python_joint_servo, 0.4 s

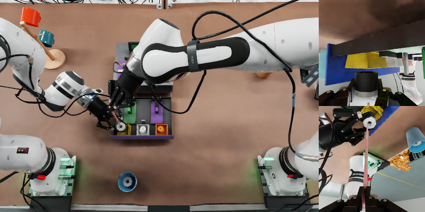R joints 26 26 48 -101 37 139 93, 165 202 326, -47 58 -67, -77 -63 -1, 7. L joints -1 24 -19 -152 -67 111 -9, 155 208 94, -59 -76 -28, 79 -62 2, 40. Camera -99 22 1033, 36 1 -93, 0 -100 -1
right.servo_j([0.459, 0.460, 0.831, -1.758, 0.638, 2.434, 1.621])
right.gripper.move(0.007)
left.servo_j([-0.022, 0.418, -0.337, -2.646, -1.168, 1.937, -0.150])
left.gripper.move(0.040)

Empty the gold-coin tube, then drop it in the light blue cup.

right.servo_j([0.464, 0.465, 0.831, -1.769, 0.641, 2.443, 1.618])
right.gripper.move(0.000)
left.servo_j([-0.022, 0.420, -0.336, -2.643, -1.167, 1.934, -0.156])
left.gripper.move(0.000)
